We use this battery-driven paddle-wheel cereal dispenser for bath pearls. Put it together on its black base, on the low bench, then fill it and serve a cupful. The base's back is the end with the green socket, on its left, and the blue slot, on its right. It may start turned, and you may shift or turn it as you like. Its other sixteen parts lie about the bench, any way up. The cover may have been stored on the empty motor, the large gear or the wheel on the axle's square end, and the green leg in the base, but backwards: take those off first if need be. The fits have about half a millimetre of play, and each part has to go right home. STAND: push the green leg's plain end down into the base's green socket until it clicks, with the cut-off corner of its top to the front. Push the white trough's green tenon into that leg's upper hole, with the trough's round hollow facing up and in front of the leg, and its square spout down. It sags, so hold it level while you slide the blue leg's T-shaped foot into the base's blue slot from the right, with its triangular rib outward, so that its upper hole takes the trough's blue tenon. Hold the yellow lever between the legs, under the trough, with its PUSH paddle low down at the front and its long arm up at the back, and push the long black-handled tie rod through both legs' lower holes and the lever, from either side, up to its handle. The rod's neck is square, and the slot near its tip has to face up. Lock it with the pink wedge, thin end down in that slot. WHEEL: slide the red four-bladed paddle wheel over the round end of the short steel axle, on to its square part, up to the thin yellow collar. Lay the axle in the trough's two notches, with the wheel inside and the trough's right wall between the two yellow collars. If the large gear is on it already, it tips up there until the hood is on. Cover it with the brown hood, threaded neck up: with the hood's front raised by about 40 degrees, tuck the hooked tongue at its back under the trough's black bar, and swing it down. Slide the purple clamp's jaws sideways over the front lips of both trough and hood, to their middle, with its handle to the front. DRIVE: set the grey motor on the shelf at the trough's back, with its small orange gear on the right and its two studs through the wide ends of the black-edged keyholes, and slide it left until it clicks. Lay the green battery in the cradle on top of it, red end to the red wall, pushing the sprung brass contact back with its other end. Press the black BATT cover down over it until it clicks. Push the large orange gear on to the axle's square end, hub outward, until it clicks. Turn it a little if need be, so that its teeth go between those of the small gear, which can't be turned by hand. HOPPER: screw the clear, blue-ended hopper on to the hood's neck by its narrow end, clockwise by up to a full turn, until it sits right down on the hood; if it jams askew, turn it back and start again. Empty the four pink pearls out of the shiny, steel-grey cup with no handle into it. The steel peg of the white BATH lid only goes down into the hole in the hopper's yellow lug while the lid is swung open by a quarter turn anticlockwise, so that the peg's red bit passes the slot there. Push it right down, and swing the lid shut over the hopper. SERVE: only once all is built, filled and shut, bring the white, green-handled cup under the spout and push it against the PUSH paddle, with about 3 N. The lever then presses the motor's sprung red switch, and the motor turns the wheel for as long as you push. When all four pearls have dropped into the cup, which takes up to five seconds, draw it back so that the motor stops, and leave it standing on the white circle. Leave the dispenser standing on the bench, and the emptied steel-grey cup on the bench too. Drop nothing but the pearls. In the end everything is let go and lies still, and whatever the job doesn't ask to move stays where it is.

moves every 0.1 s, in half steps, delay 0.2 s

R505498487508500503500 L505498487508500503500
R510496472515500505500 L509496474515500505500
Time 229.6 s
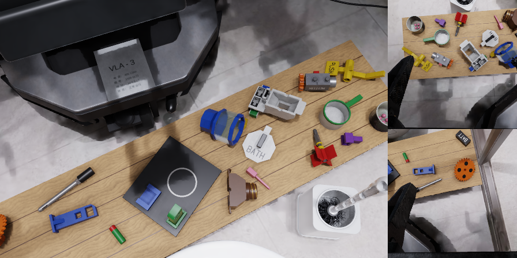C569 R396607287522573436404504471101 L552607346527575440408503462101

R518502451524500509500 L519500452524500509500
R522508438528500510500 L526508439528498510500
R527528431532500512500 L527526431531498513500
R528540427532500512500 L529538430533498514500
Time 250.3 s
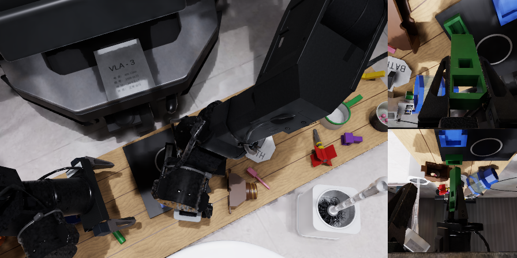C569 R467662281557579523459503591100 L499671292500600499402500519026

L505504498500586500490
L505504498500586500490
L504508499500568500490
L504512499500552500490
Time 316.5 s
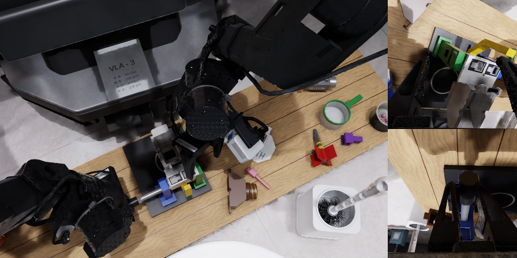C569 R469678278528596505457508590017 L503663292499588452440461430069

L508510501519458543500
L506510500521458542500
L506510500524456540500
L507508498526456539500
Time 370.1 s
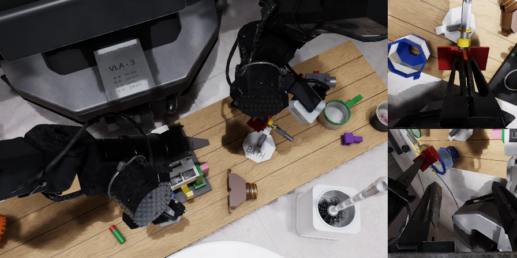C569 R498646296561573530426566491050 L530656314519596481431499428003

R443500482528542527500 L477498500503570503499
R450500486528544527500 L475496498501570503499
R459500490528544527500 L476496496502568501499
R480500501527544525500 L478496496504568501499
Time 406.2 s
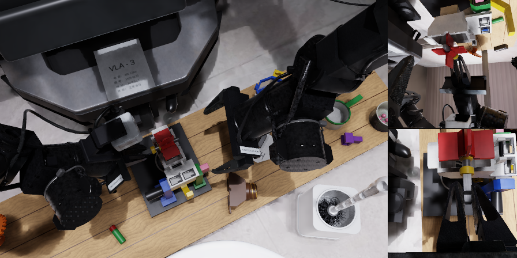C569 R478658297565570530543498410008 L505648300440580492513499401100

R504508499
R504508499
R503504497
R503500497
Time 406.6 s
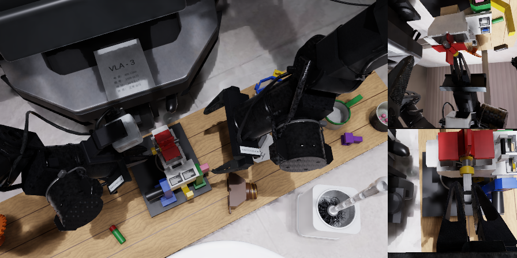C569 R478659297565570529543498410008 L505648300440580492513499401101

R503498497
R504498499
R504498499
R503498499
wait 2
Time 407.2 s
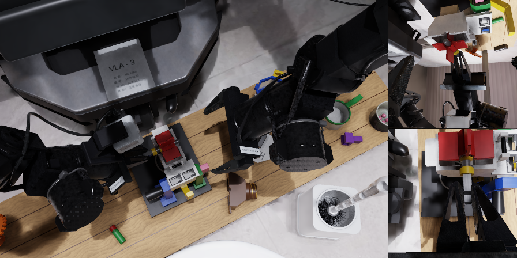C569 R478660296566570529543498410008 L505648300440580492513499401101

hold
R501504498
R501508498
R501512498
R500514500
R500514500
R500514500
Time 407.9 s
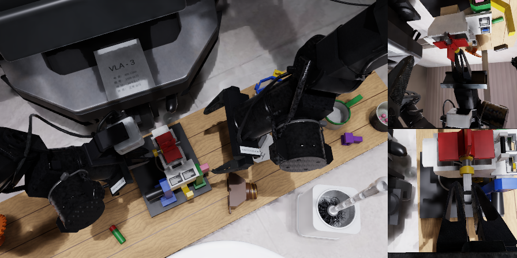C569 R478661296566569529543498410008 L505648300440580492513499401101

R499510497
R501504498
hold
hold
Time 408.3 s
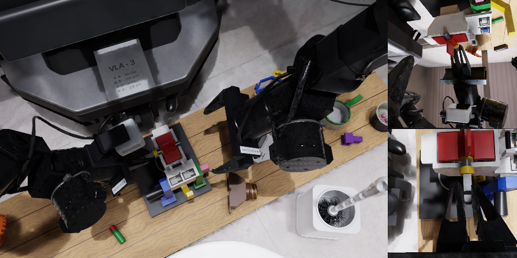C569 R478663296566569530543498410008 L505648300440580492513499401101

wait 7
R501500498500500500515
R501500498500500500515
R500500500500500500512
R497502503
R497502503
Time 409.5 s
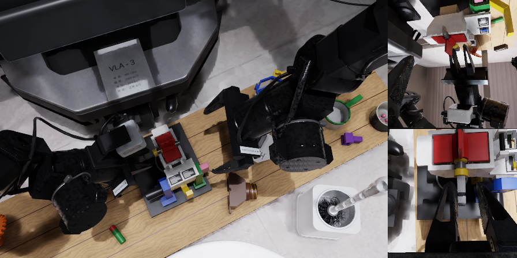C569 R479663296566569529542497410020 L505648300440580492513499401101

R495502502
R497502503
R489492500
R480480497
R466464488
R456452480
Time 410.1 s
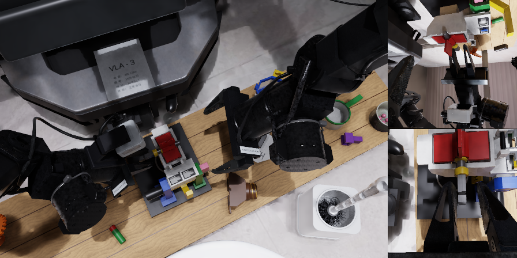C569 R478662296566569529543498410021 L505648300440580492513499401101

R469468487
R487488495
R497500503
R496500505
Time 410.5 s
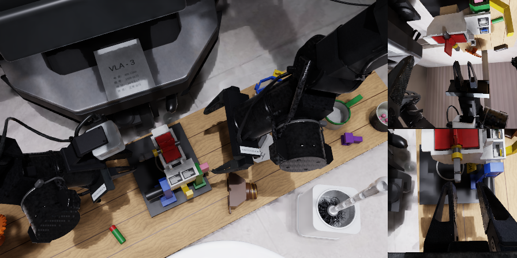C569 R473655292567569528542496409021 L505648300440580492513499401101

R497500503
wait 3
L503504499492514497500
L507510498484528492500
L510516495474540489500
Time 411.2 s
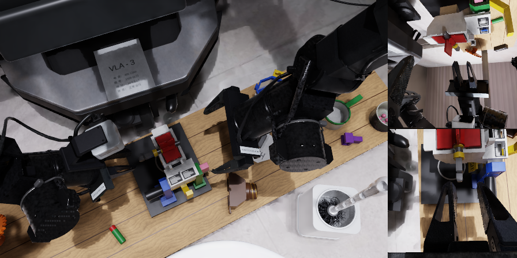C569 R472655293566569529542497409021 L505648300440580492511498401101

L513518494468548488500
L514518490468550488500
L515518488468550488500
L513518488468552488500
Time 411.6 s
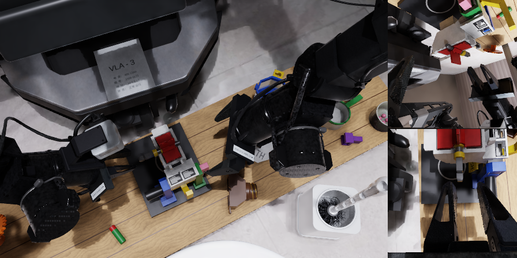C569 R472656293566569529542497409021 L507651298443582493480478405101

L512518490471552487500
L512518491471552487500
L512518490470554489500
L514518490472554490495
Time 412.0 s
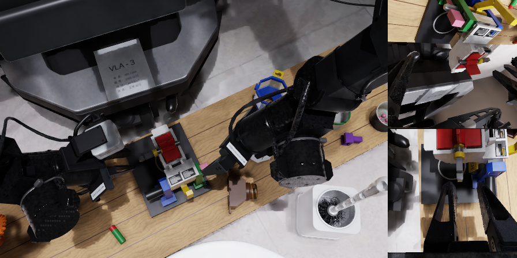C569 R472656293566569529542497409021 L510655296448585494444461427101

L514518490472554488495
L514518490472554488500
L512518490474554491500
L512518490476554491500
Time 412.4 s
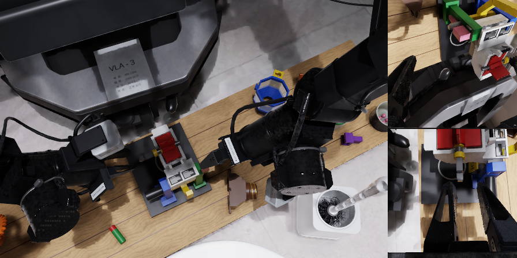C569 R472656293566569529542497409021 L512658294453588495418454466096

L514518490476556489500
L512516490476556489500
L512516490476556489500
L512518490478556490500
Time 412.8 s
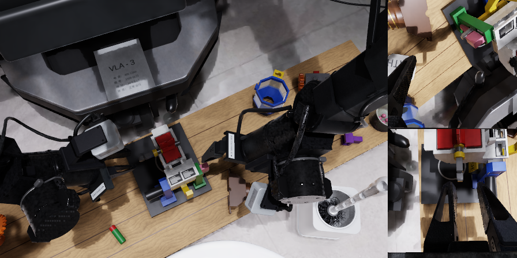C569 R472656293566569529542497409021 L514661292457590497410458511096

L514518490478558490500
L514518490479558493500
L514518490480558491500
L514518490480558491500
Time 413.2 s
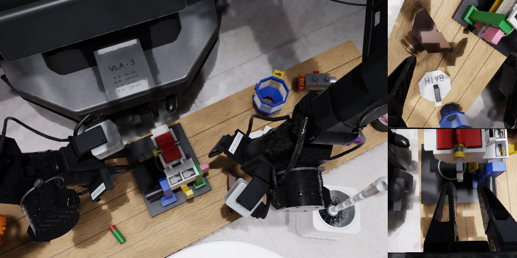C569 R472656293566569529542497409021 L517665290462593498422469554096

L512518491482558491500
L514518490484558492500
L512518490484558492500
L512518490484558492500
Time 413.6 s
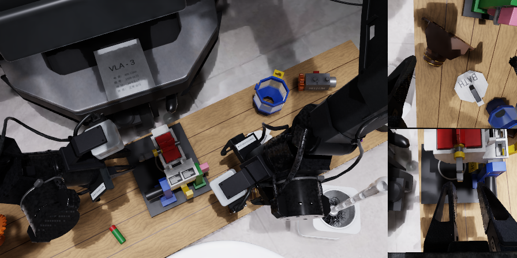C569 R472656293566569529542497409021 L519668288467594499452484586096

L512516490484560492500
L510518491488544493500
L505520491492526497500
L501518498496512499500
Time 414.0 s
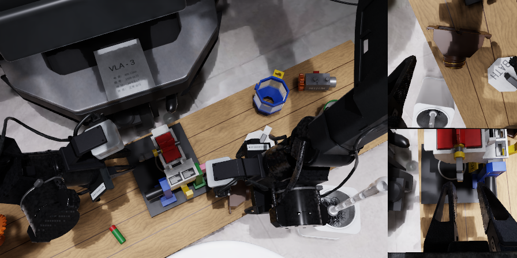C569 R472656293566569529542497409021 L522671286472596500491497600096

L499514504
L497508503
L499504504
hold
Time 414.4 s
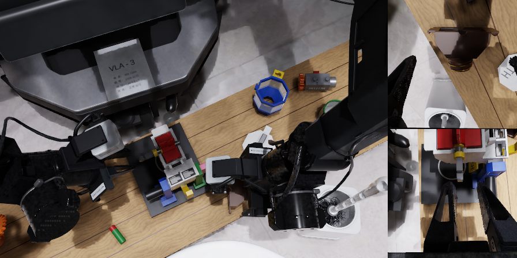C569 R472656293566569529542497409021 L522674286473596500499500600096

hold
hold
L496514499500500500484
L492526497500500500484
L491532497500500500491
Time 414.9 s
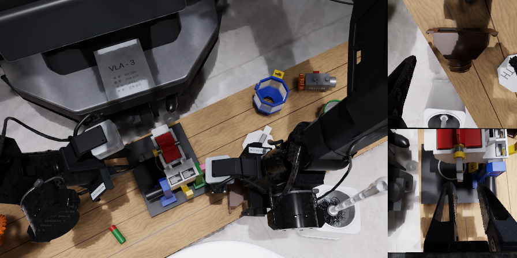C569 R472656293566569529542497409021 L522675286473596500499500600093

L492520497
L495514496
L495512496
L494516498
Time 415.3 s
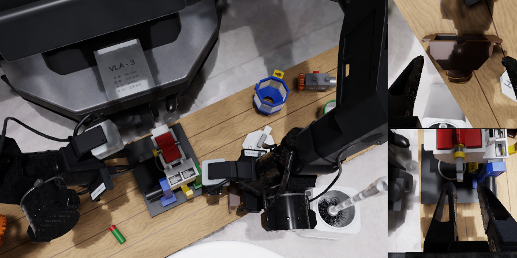C569 R472656293566569529542497409021 L520680286473596501499499600080

L494516498
L494510498
L497510497
L497510497
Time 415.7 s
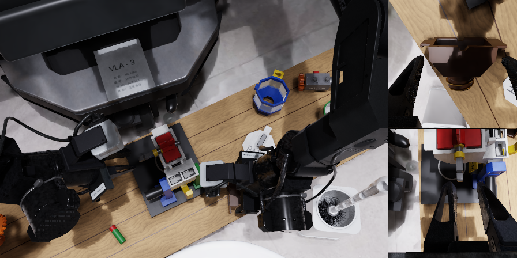C569 R472656293566569529542497409021 L520682286473596500499499600080

L496508499
L498504499500500500460
L499500497500500500460
L499500497500500500460
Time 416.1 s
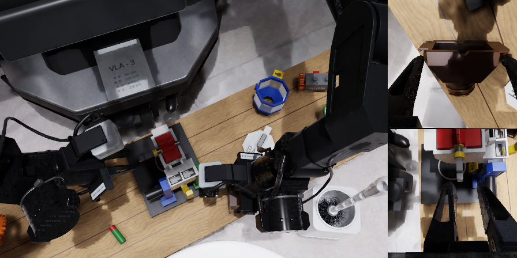C569 R472656293566569529542497409021 L519684286473596500499499600074

L499500497500500500460
L499500497500500500460
L499500497500500500460
hold
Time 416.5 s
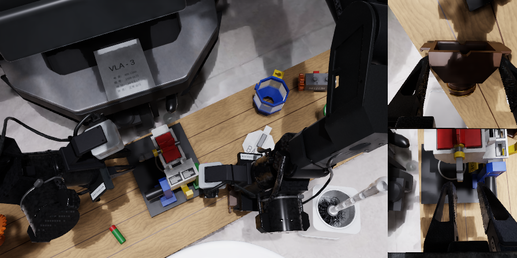C569 R472656293566569529542497409021 L519684286473596501499499600066

hold
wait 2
R502470501 L499484504
R502442501 L497466508
R508414496493492495505 L493438512
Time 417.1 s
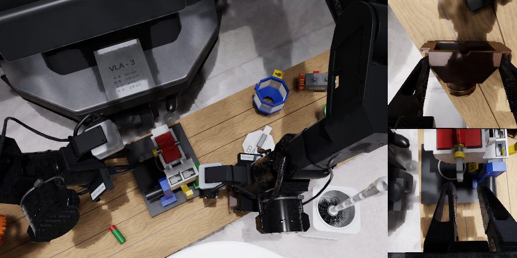C569 R472655293566569529543498410021 L519684286473596500499499600066

R511408493486486493505 L488416509
R513436498472472490513 L493392508497494501490
R515466499462462486511 L500378513497488501490
R514488503462458486517 L518404528504466506490
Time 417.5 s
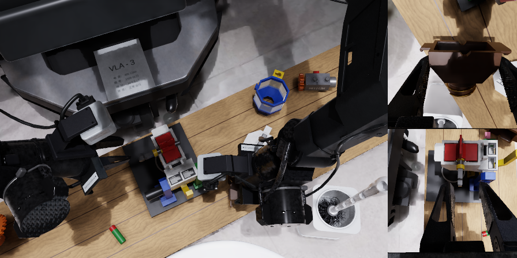C569 R472642293565570530550491414028 L519673288474597500498499600066

R514488503462458486512 L529440542509446510490
R515488501462458488517 L538474558514440509490
R516486502462456488512 L538484565516440508490
R517486500462456486517 L533482556514440509490
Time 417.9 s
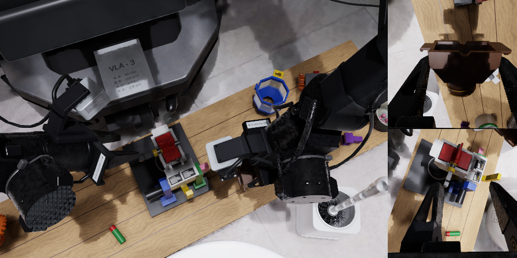C569 R473639294562573530571465439048 L522658293471596496470495595066

R517486500464458487512 L530482553514440509490
R515486499464458487508 L525484549514440509490
R515484501464456487500 L523484549516440510490
R515484499464456487500 L515484541517440512490
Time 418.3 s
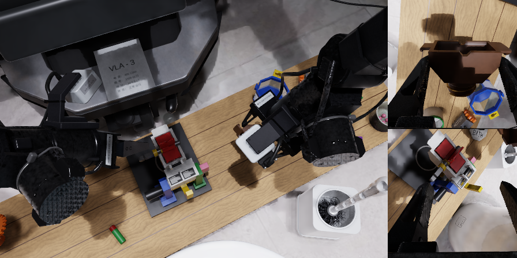C569 R475637295558576530581447476067 L527656304467594493434482572066

R515486499465456485500 L509484535517440512490
R515488499472466488500 L501484528517442512490
R511490500479474493500 L497484526516442514490
R509492499489486496500 L487482519517442517490
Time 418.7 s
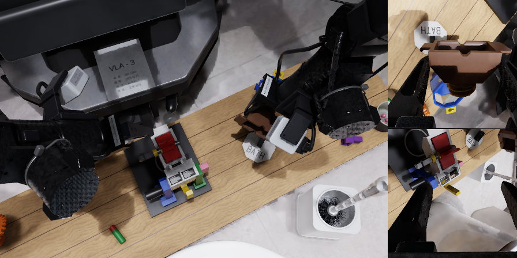C569 R477635296556578529577439516068 L529654311463592489412468535066

R507494498 L481482517519444518490
R505496498 L472482507519446518490
R505498498 L465484502519446518490
R505498498 L456484497519446518490
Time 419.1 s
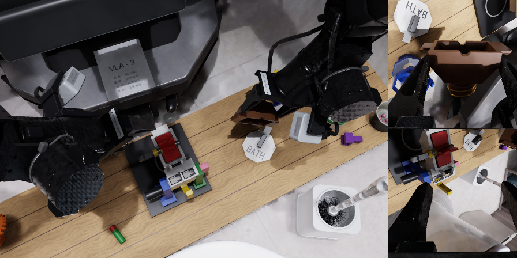C569 R478635296555578529574438527068 L527651314459590485410457490066

R503498497 L453484496521448518490
L443484488520450522490
L437484480522448523490
L430484477522450523490
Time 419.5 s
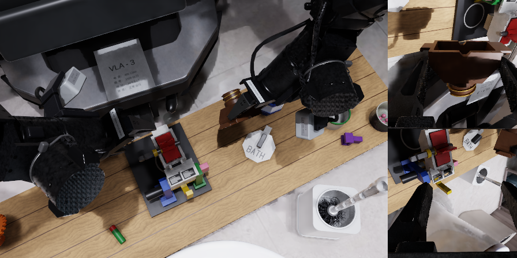C569 R478634296555578529574438527068 L519648312455587480429452448066

L427484474522450523490
L424484468523452525490
L420484467525452526490
L417484464525452524490
